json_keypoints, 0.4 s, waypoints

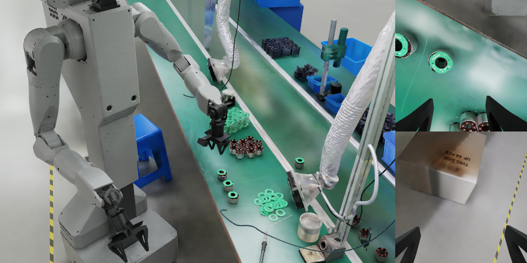R 603 -291 156, 80 -9 -59, 3 -98 18, 89. L 366 334 153, 0 0 -100, -100 0 0, 54. Base. Camera 1449 -778 1317, -61 56 -56, 67 74 0
{"right": {"points": [506.7, -279.8, 227.4, 601.4, -237.0, 146.4, 604.2, -344.1, 166.3]}, "left": {"points": [365.7, 333.6, 273.3, 328.5, 334.0, 153.3, 402.6, 333.7, 153.2]}, "base": [0.0, 0.0, 0.000]}

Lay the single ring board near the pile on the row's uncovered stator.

{"right": {"points": [506.7, -280.0, 227.3, 601.3, -237.1, 146.2, 604.2, -344.2, 166.1]}, "left": {"points": [365.3, 332.5, 272.0, 327.7, 332.5, 152.1, 402.1, 332.3, 151.9]}, "base": [-0.1, 0.0, 0.000]}
